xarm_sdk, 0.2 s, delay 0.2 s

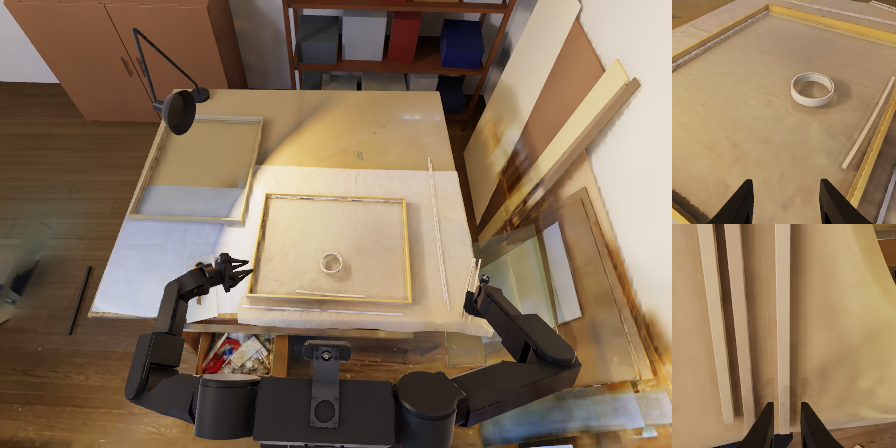R 372 -493 25, 0 -1 -100, -31 -95 1, 13. L 448 278 187, 50 -79 -35, -85 -53 0, 33. Camera -96 -19 1330, 53 1 -85, 3 -100 1
right.set_servo_cartesian([372.3, -492.8, 24.7, 179.5, -0.2, -18.0])
right.set_gripper_position(114)
left.set_servo_cartesian([447.9, 278.0, 186.6, -179.4, -69.5, -58.4])
left.set_gripper_position(280)

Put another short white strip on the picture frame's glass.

right.set_servo_cartesian([372.3, -492.7, 24.7, 179.5, -0.2, -18.0])
right.set_gripper_position(126)
left.set_servo_cartesian([448.2, 282.0, 185.4, -180.6, -69.9, -56.7])
left.set_gripper_position(294)
